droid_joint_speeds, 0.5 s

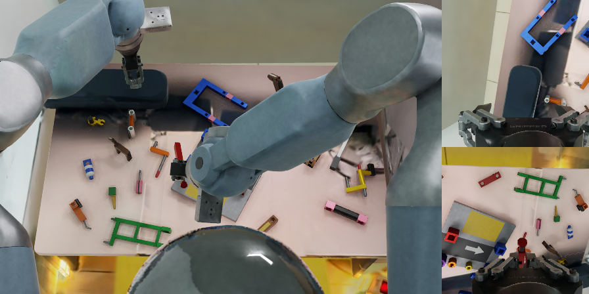R joints 54 84 -115 107 5 -20 -18, 456 34 167, 38 24 -89, 9 95 30, 12. L joints -41 -82 107 -48 -55 27 42, 714 114 196, 29 1 -96, -96 -5 -29, 104. Camera 5 8 1215, 43 -5 -90, -11 -99 0

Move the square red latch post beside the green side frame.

[-0.30, 0.20, -0.18, 0.12, -0.79, -0.64, -0.16, 1.00, 0.00, 0.00, 0.00, 0.00, 0.00, 0.00, 0.00, 0.00]
